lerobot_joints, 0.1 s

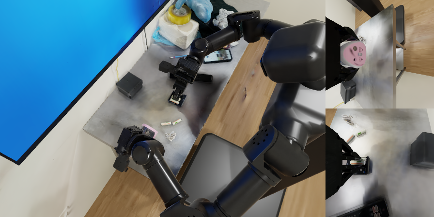R joints -62 -31 82 -89 -143 34 -63, 438 -25 36, 9 23 -97, 6 -97 -23, 14. L joints -25 53 -28 -102 178 -28 83, 443 260 90, -1 -51 -86, 100 0 -1, 77. Camera 174 574 1059, 25 -43 -87, -87 -50 0
{"right_j1.pos": -61.9, "right_j2.pos": -31.1, "right_j3.pos": 82.5, "right_j4.pos": -89.0, "right_j5.pos": -143.2, "right_j6.pos": 33.5, "right_j7.pos": -62.6, "right_grip.pos": 13, "left_j1.pos": -24.5, "left_j2.pos": 53.2, "left_j3.pos": -28.5, "left_j4.pos": -102.2, "left_j5.pos": 177.9, "left_j6.pos": -27.7, "left_j7.pos": 83.4, "left_grip.pos": 71}

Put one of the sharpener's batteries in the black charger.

{"right_j1.pos": -62.9, "right_j2.pos": -29.6, "right_j3.pos": 82.9, "right_j4.pos": -85.4, "right_j5.pos": -145.6, "right_j6.pos": 36.3, "right_j7.pos": -62.9, "right_grip.pos": 24, "left_j1.pos": -24.5, "left_j2.pos": 53.2, "left_j3.pos": -28.5, "left_j4.pos": -102.2, "left_j5.pos": 177.9, "left_j6.pos": -27.7, "left_j7.pos": 83.4, "left_grip.pos": 59}
